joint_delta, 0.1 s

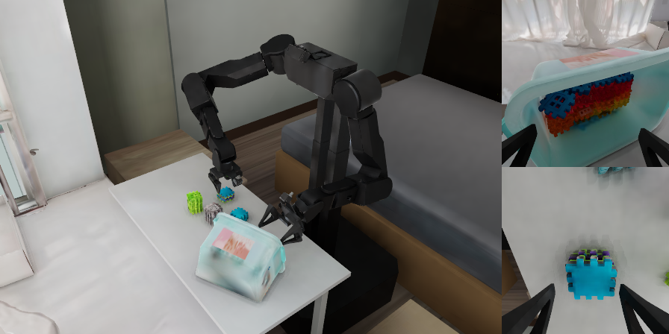R joints -67 27 106 -96 -61 12 68, 345 -84 51, -3 -2 -100, 100 -1 -3, 68. L joints -9 -13 10 111 14 -5 -32, 414 296 139, 94 -1 -33, -2 -100 -2, 99. Camera 1037 1097 1081, -47 -68 -56, -83 56 0

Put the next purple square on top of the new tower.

R457436471530456518528501
